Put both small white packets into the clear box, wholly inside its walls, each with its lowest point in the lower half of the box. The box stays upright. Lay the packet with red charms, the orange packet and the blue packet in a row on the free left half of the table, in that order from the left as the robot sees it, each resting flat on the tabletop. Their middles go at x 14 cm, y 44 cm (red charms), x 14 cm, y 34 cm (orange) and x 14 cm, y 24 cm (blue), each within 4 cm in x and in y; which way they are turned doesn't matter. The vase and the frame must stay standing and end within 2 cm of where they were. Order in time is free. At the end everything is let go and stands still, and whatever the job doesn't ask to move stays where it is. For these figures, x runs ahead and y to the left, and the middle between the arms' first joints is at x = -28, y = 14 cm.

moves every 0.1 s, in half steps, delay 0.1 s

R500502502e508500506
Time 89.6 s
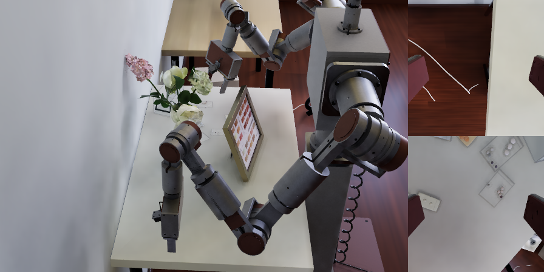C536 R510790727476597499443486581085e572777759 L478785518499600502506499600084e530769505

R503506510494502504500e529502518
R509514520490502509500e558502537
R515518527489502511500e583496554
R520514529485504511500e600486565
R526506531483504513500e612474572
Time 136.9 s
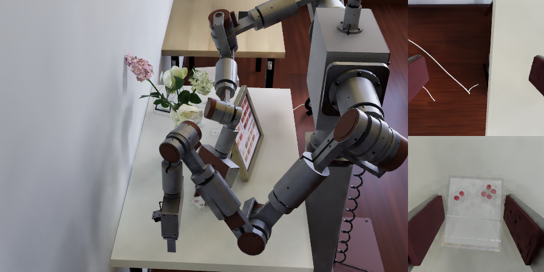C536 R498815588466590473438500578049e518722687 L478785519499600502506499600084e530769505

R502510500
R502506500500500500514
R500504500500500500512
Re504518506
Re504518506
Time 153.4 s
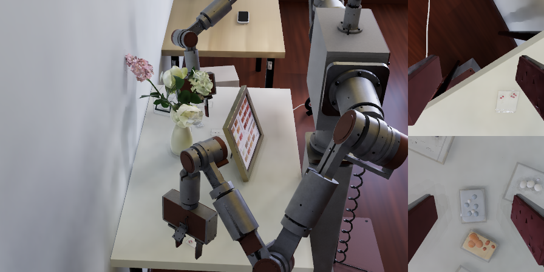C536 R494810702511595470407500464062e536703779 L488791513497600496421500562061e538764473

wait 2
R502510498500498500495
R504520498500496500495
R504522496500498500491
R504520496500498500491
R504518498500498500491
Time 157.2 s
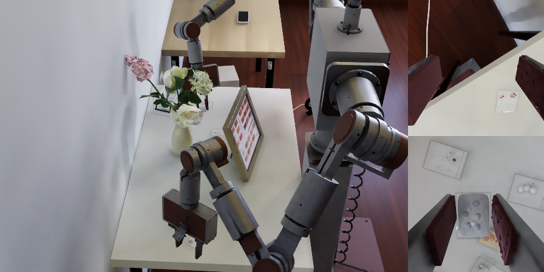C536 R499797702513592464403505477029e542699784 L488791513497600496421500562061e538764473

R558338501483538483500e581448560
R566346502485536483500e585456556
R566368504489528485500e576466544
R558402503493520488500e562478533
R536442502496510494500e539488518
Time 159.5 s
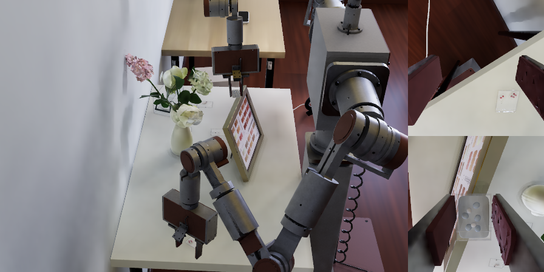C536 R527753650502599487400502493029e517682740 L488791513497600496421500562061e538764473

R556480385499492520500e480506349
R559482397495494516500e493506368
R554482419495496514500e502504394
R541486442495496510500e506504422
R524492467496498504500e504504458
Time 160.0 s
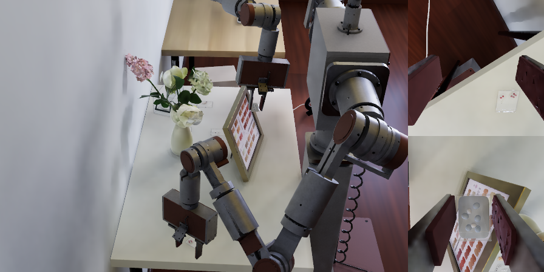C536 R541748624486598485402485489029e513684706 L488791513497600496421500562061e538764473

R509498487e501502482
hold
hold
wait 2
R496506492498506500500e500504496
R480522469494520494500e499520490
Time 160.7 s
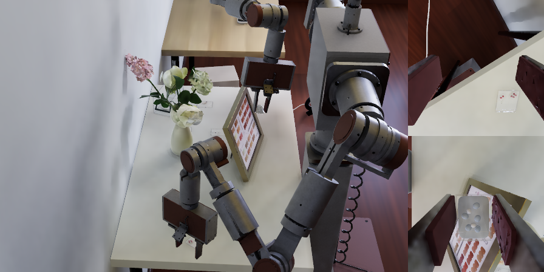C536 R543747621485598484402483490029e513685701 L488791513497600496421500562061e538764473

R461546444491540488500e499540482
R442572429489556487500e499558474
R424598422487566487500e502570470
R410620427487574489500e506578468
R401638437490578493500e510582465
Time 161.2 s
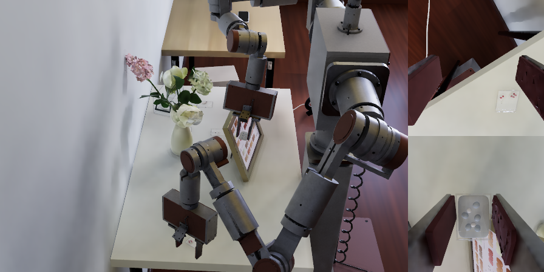C536 R527766604486597481408495540029e513698695 L488791513497600496421500562061e538764473

R399648455492576496500e516582465
R406648473492568500500e518578467
R415636489494558504500e520570469
R432614500498548504500e521558473
R454586504498534504500e517542477
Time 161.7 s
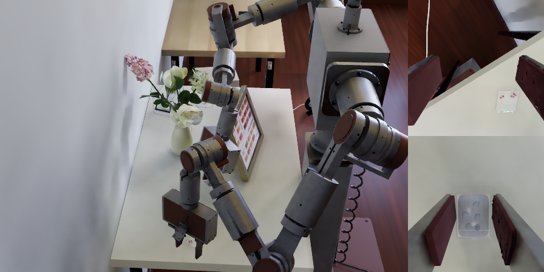C536 R501803595475596486452500588030e517717687 L488791513497600496421500562061e538764473

R474550503498518504500e509524489
R490518501500506502500e504508496
hold
hold
hold
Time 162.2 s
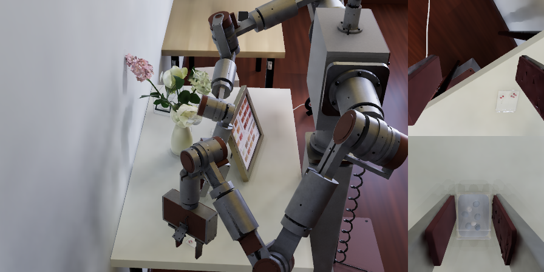C536 R496812596471595489463500593030e520723684 L488791513497600496421500562061e538764473

hold
R500508500
R500516500
R500518500
R502518500e508530504
R502510500e508532506
R500508500
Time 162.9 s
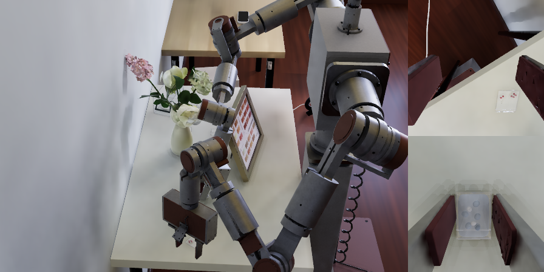C536 R496816596471595489464500593030e521726684 L488791513497600496421500562061e538764473

R500508500
R500504500500500500514
R500502500500500500512
Re506518504
Re506518504
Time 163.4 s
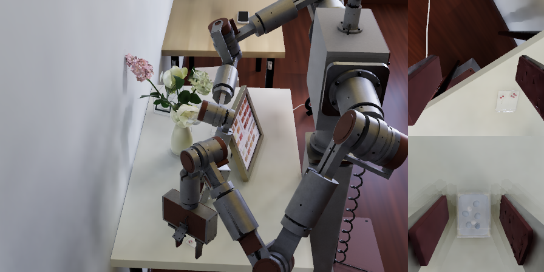C536 R496817596471595489464500593042e521729684 L488791513497600496421500562061e538764473

R502490502
R504476502
R504472502
R502472502
R500482500e502514506
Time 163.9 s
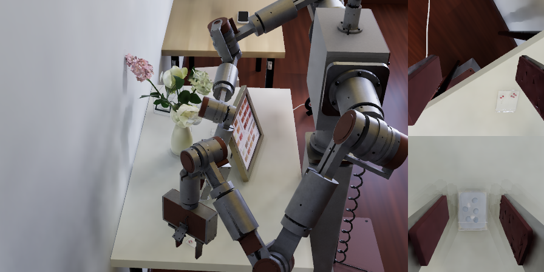C536 R497813596471595489463499593042e521729685 L488791513497600496421500562061e538764473

R498494500e506520504
hold
hold
hold
R500484494498500500500e498496502
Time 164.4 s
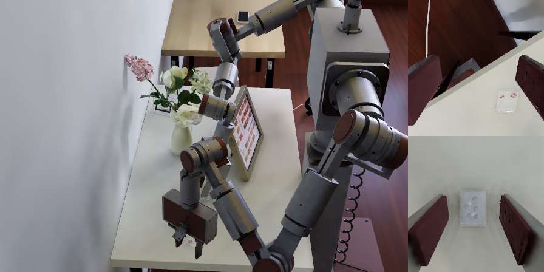C536 R497811596471595489464500593042e521728686 L488791513497600496421500562061e538764473

R507444482492496502500e486466505
R518398471488490503500e474428509
R534362468486486503500e471396512
R555342475486482505500e475372513
R580342492490478505500e483354515
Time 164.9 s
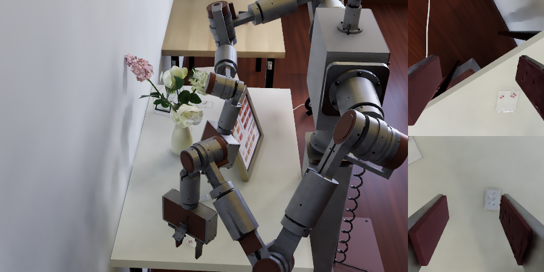C536 R504788590471593478456507590042e517712687 L488791513497600496421500562061e538764473

R597354511496478504500e497344512
R606378534502478504500e511348511
R603406551508480504500e521362511
R587432557510484505500e526382509
R567456553510490503500e526412507
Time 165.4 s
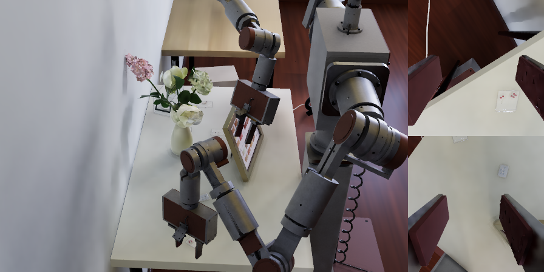C536 R531756597474593474440506580042e517675691 L488791513497600496421500562061e538764473

R536474534506494502500e516450503
R511490511e506482502
hold
hold
hold
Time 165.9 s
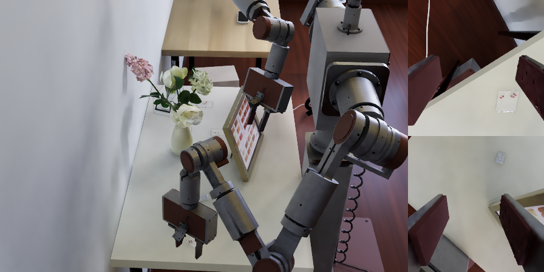C536 R539751603475594476437503577042e520663693 L488791513497600496421500562061e538764473

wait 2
R494500508500502500500e500496504
R478504531502510498500e499488528
R457508560502518496500e497478558
R441512589500526494500e499470588
R430512616497534490500e504464616
R433512636497542486500e515462637
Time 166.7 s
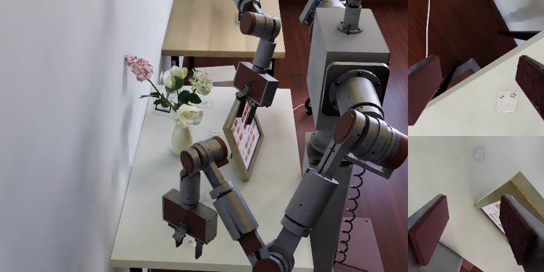C536 R528753619475595480450505586042e521658708 L488791513497600496421500562061e538764473

R440510653493550484500e530462651
R453508661489554481500e547464664
R470506660485558479500e563472667
R490504649481562479500e579482662
R505502634475562477500e592492655
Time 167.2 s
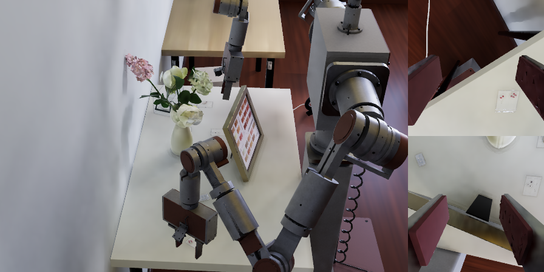C536 R517756660483597481499519598042e532650748 L488791513497600496421500562061e538764473

R516500615471560478500e602502645
R525500593471558480500e603512627
R530498573471554480500e600520607
R527498553471546482500e593522587
R522498537475538487500e578524568
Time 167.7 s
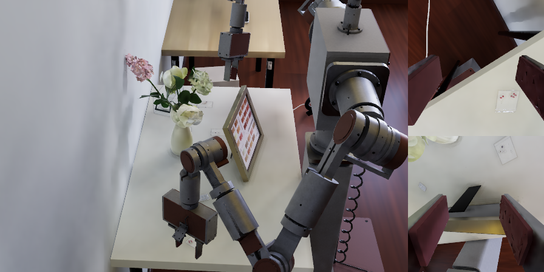C536 R523757686489592463554537576042e557651782 L488791513497600496421500562061e538764473

R517498523481528491500e557520547
R509496512490516495500e533514526
R502498504496506498500e513506509
hold
hold
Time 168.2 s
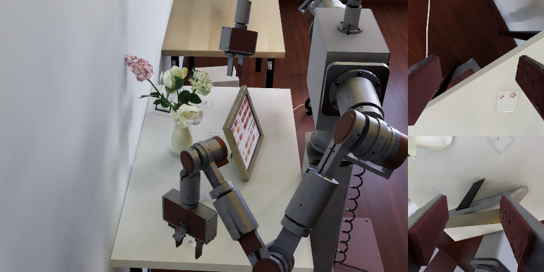C536 R526756691487588455569541560042e568655792 L488791513497600496421500562061e538764473

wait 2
R494508506504498500500e492500496
R479532519512494503500e473498485
R460562534521490509500e450500473
R443586549529484512500e432504460
R433604558537478514500e415512448
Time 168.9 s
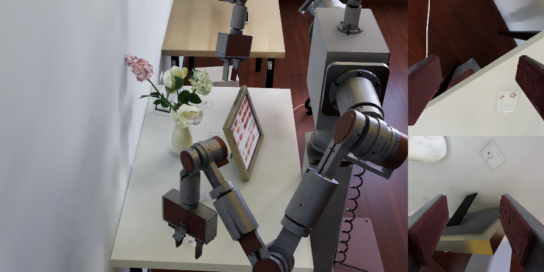C536 R520766696485592464563537568042e561655787 L488791513497600496421500562061e538764473

R427612560541472516500e405522439
R423616556541466516500e402532431
R424612548539462516500e406542429
R430604536535460516500e414548428
R437592521529462514500e426550432
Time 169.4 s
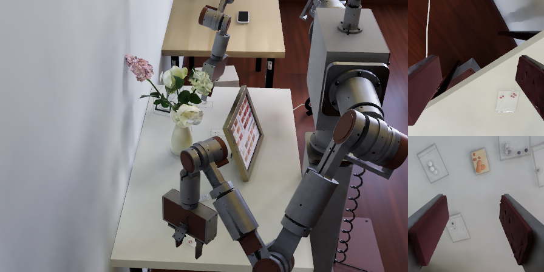C536 R499795711476597494534515593042e538663771 L488791513497600496421500562061e538764473

R446578509525466513500e441548439
R462558500519474509500e457540452
R480534495510484505500e476524471
R494512496502494502500e491508490
hold
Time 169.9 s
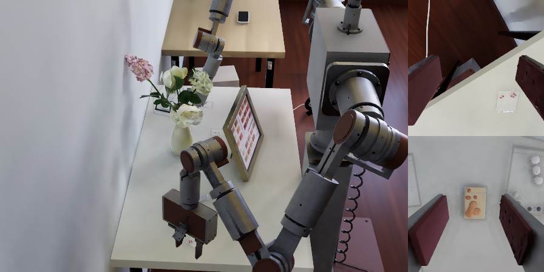C536 R488810713467594503511500599042e525673758 L488791513497600496421500562061e538764473

hold
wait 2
R496510500
R494520502
R494522500
R494520500500502500500
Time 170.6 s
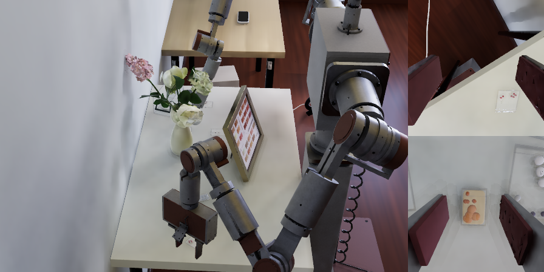C536 R487813714467594503511500599042e524674758 L488791513497600496421500562061e538764473

R496518500
R498512500
R498508500
R500508500
R500508500500500500495
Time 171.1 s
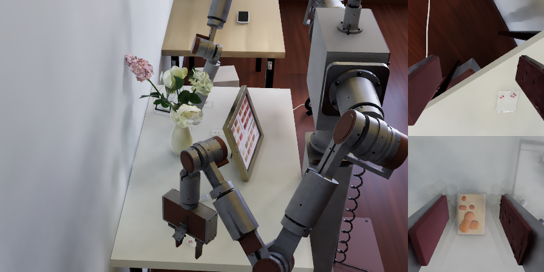C536 R486817714467594504511500599042e523678757 L488791513497600496421500562061e538764473

R500504498500500500495
R500502498500500500494
R500504500500500500495
R500504500500500500495
hold
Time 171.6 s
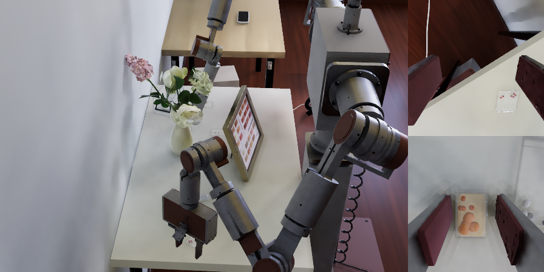C536 R486818714467594504511500599035e523679757 L488791513497600496421500562061e538764473

R500500500500500500491
R500500500500500500495
R498498496500500500491
R502498498500500500495
R500498500500500500491
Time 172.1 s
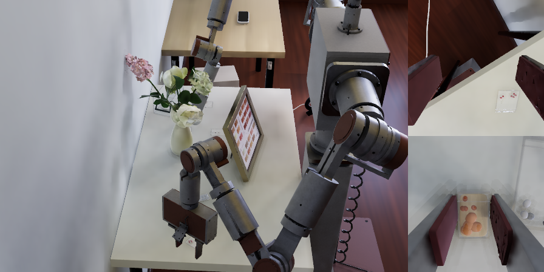C536 R486818714467594504511500599027e523679757 L488791513497600496421500562061e538764473

R500500500500500500495
R500500500500500500495
R500500500500500500495
R500500500500500500506
R502488500
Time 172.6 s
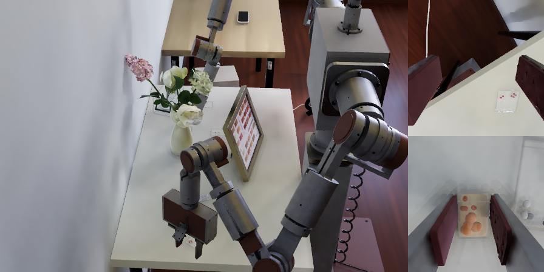C536 R486818714467594504511500599026e523678757 L488791513497600496421500562061e538764473

R504476500
R504472500
R504472500
R502482500
R500494500
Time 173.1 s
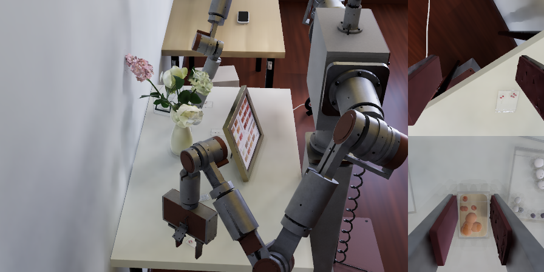C536 R487812713467594504511500599026e525674758 L488791513497600496421500562061e538764473

hold
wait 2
R506490502498504498500e507494510
R526464503490514495500e528480537
R550432497481524489500e554464567
R569404488473530485500e579458588
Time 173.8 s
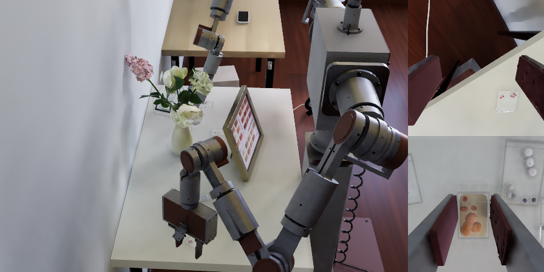C536 R491806714470595501518505598026e530670764 L488791513497600496421500562061e538764473

R581384474465532484500e602458601
R588370459461530484500e615466600
R589368449459522486500e619478592
R581380448463514490500e610492576
R566402458472510494500e587502555
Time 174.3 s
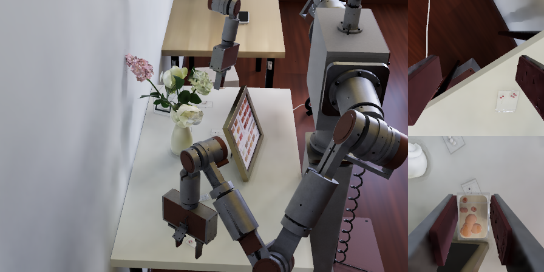C536 R515775703482595475543531585026e555662787 L488791513497600496421500562061e538764473

R541440476482504497500e554502533
R516478491492502498500e521502513
R502496498
hold
hold
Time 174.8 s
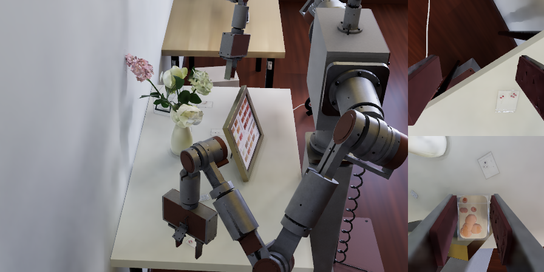C536 R522764699484592465547539579026e565662793 L488791513497600496421500562061e538764473

hold
R496498494502496502500e490496493
R489492479510482505500e463488474
R483486453517464509500e431482448
R482482427521450515500e406478421
R485478401525438517500e390478396
R495474374525430519500e383486370
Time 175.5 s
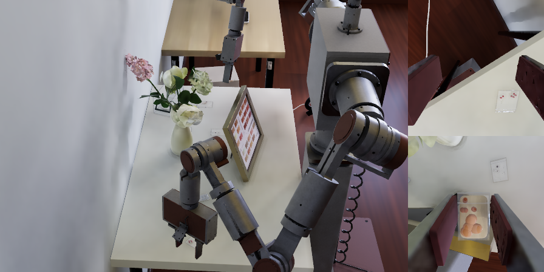C536 R519760686485595472516530594026e551658780 L488791513497600496421500562061e538764473

R512472353521426519500e388494354
R530472342517426517500e401504343
R550472341513430515500e417512340
R562476354509438512500e438520351
R565478376507448510500e455522368
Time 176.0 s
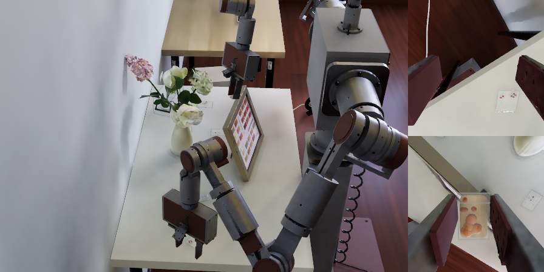C536 R526752647485597479449511586026e525658743 L488791513497600496421500562061e538764473

R557482407504460508500e472518397
R537490446502476504500e487512441
R515498481500492500500e495506478
R504500498
R500500498
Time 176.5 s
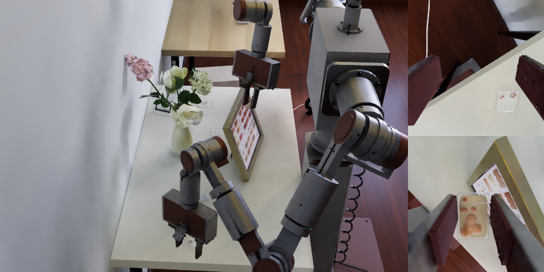C536 R535749630487597478429506570026e519662722 L488791513497600496421500562061e538764473

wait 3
R493502490e498506496
R476512461494498502500e487528485
R456526426486496503500e478558471
R437540399484494503500e472584457
R422556382484494505500e473606443
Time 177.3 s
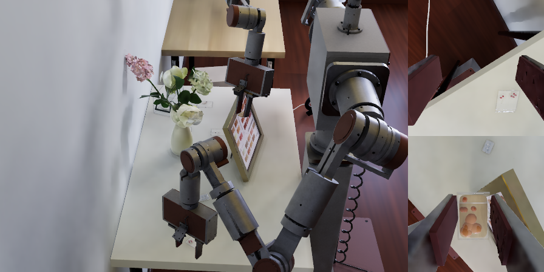C536 R527753619485595471428509568026e516671718 L488791513497600496421500562061e538764473

R411572375482496507500e479624435
R409592377484498509500e490636428
R412608387491498511500e504640424
R426624398495498510500e518642421
R443632417499500510500e530634424
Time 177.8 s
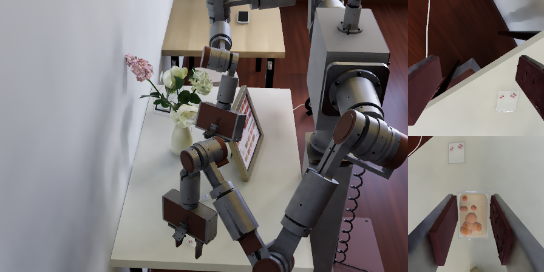C536 R500780584477588459424510564026e514707698 L488791513497600496421500562061e538764473

R463634436503498510500e540620430
R481626451506498508500e545602438
R494608466508498506500e543582448
R505582480506496504500e536560464
R505548488e521532479
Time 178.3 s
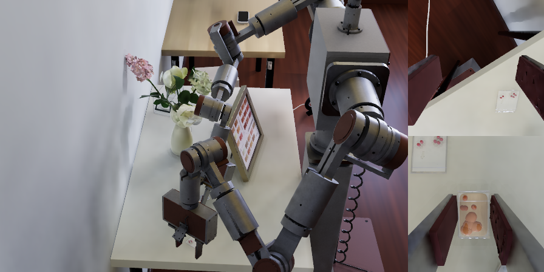C536 R494810573471588462421500562026e523732683 L488791513497600496421500562061e538764473

R504518494e508512492
hold
hold
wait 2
R500508500
R498516502
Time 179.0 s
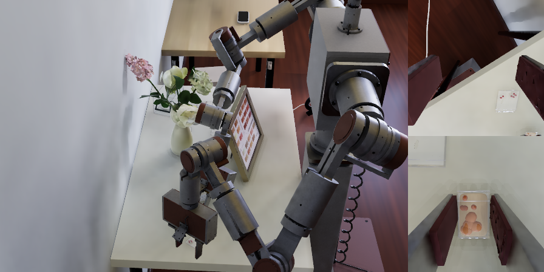C536 R495812572471588462421501562026e525736681 L488791513497600496421500562061e538764473

R500518500
R502516500
R502510500e512522497
R500508500e512522497
R500506500500500500514
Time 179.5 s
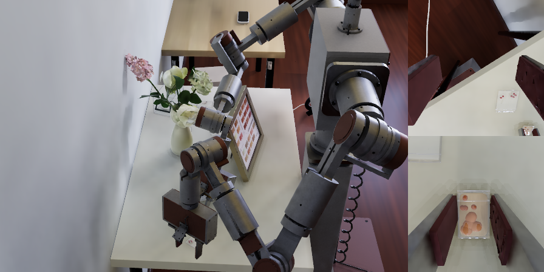C536 R495816572471588462421501562026e527739681 L488791513497600496421500562061e538764473

R500502500502500500513
hold
Re504508500
R502490502e502508506
R504478504
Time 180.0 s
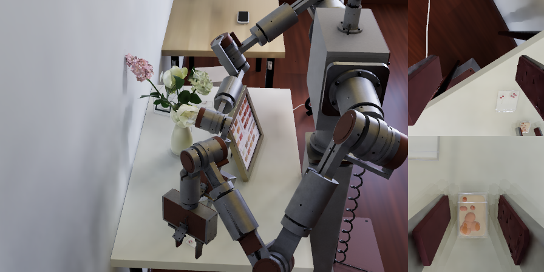C536 R495816572471588463421500562039e527740681 L488791513497600496421500562061e538764473

R502472504
R502472506
R502482504
R498494502
hold
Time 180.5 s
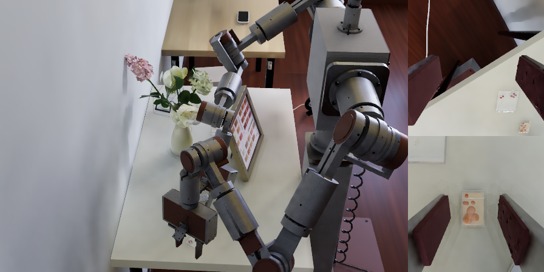C536 R495811573471588463421499562039e526738683 L488791513497600496421500562061e538764473

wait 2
R506466506500498498500e490486509
R527398521504490496500e469446522
R544354540510484493500e456416530
R538382540508486496500e467428524
R515450521504494500500e485468513
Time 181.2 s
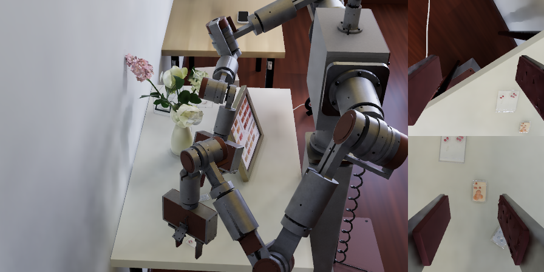C536 R502789578477591464417501555039e520728686 L488791513497600496421500562061e538764473

R500492504
hold
hold
hold
hold
